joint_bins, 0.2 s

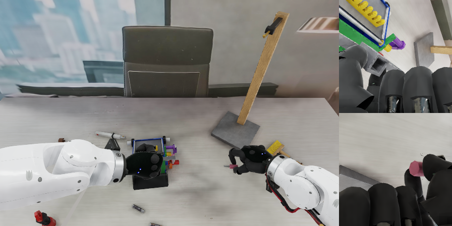R joints -84 -36 53 -86 -32 -11 -1, 446 -243 53, -4 65 -76, -99 6 11, 11, tips -11 -137 188, -4 -153 186, -19 -117 104, -8 -115 99, 5 -116 88. L joints 26 -38 11 -108 110 -12 6, 425 42 125, 57 6 -82, 11 -99 0, 16, tips -12 142 197, -10 162 189, -13 122 113, 1 121 103, 13 122 90. Camera 90 -16 695, 69 -1 -73, -2 -100 0

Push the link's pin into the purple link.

140 115 122 131 123 130 139 0 128 128 128 128 128 128 128 128 128 128 128 128 128 128 128 134 130 133 121 145 139 114 0 128 128 128 128 128 128 128 128 128 128 128 128 128 128 128
